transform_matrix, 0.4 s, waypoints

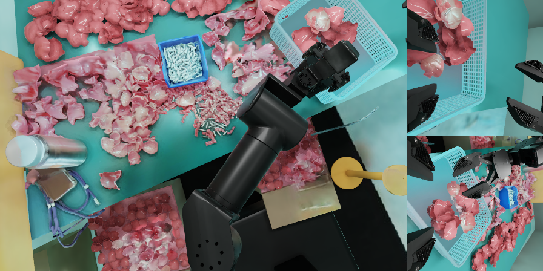R 550 -400 159, 30 74 -60, 93 -37 0, 74. L 546 -263 78, 18 -83 -53, -98 -22 1, 53. Camera 452 155 752, 8 -3 -100, -40 -91 0
right matrix: 0.226 0.927 0.298 0.550 0.559 -0.374 0.740 -0.400 0.798 -0.001 -0.603 0.159; gripper: 0.074
left matrix: 0.121 -0.976 0.181 0.546 -0.516 -0.218 -0.828 -0.263 0.848 0.007 -0.530 0.078; gripper: 0.053

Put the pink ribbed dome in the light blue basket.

right matrix: 0.226 0.927 0.298 0.550 0.560 -0.374 0.740 -0.400 0.797 -0.001 -0.604 0.159
left matrix: 0.118 -0.976 0.185 0.542 -0.513 -0.219 -0.830 -0.233 0.851 0.003 -0.526 0.153
